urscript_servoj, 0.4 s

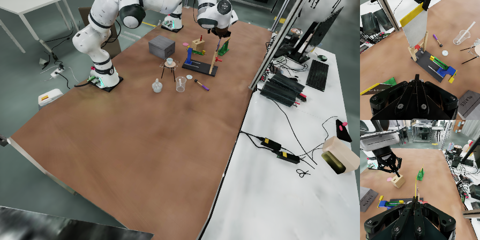R joints 7 41 34 -73 21 127 -76, 628 -3 320, -8 69 -72, 99 11 -1, 4. L joints 12 3 -50 -132 1 159 5, 494 149 254, 32 -29 -90, -67 -74 -1, 0. Camera 860 -1147 876, -22 54 -81, 89 46 7
servoj([0.1188, 0.7206, 0.5893, -1.2756, 0.3745, 2.2177, -1.3222]) # right
rq_move(245) # right
servoj([0.2028, 0.0515, -0.8664, -2.3046, 0.0212, 2.7782, 0.0904]) # left
rq_move(255) # left

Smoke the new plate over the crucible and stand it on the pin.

servoj([0.1014, 0.7454, 0.6015, -1.3462, 0.3834, 2.2933, -1.3929]) # right
rq_move(255) # right
rq_move(254) # left
